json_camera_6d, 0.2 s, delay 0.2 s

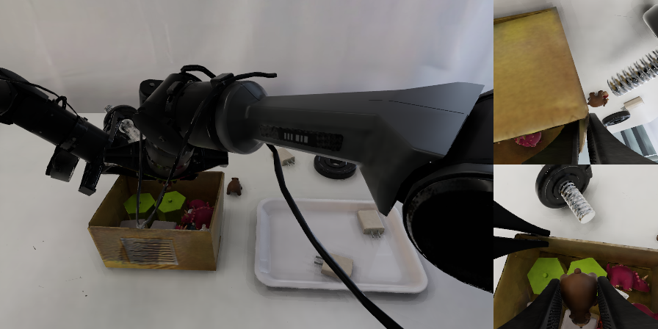R -125 8 519, -25 26 93, 97 2 25, 28. L -195 10 592, 67 48 57, 5 -80 60, 6. Camera 457, -1 -80 -60
{"right": {"position": [-0.125, 0.008, 0.519], "rotation": [-0.045, -0.965, 0.257, 0.968, 0.021, 0.248], "gripper": 0.028}, "left": {"position": [-0.195, 0.010, 0.592], "rotation": [-0.743, 0.372, 0.556, 0.053, -0.795, 0.604], "gripper": 0.006}}

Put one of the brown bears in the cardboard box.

{"right": {"position": [-0.165, 0.034, 0.534], "rotation": [0.034, -0.971, 0.237, 0.975, 0.085, 0.207], "gripper": 0.024}, "left": {"position": [-0.195, 0.010, 0.592], "rotation": [-0.744, 0.371, 0.556, 0.054, -0.796, 0.603], "gripper": 0.001}}
